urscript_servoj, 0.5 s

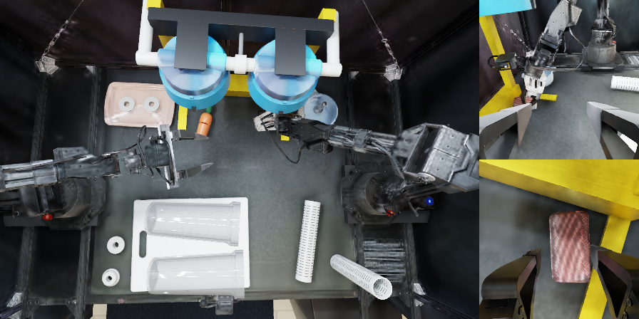R joints -30 13 33 -44 29 80, 268 -146 32, 47 14 -87, 29 -96 1, 54. L joints 17 -11 55 11 -31 -3, 106 49 210, 19 -95 -24, -98 -17 -10, 61. Camera -7 0 856, 14 -5 -99, -1 -100 5
servoj([-0.5202, 0.2301, 0.5714, -0.7704, 0.5023, 1.3896]) # right
rq_move(28) # right
servoj([0.2924, -0.1919, 0.9534, 0.1935, -0.5403, -0.0457]) # left
rq_move(2) # left

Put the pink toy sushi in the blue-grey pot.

servoj([-0.5342, 0.2481, 0.5741, -0.7861, 0.4900, 1.4086]) # right
rq_move(173) # right
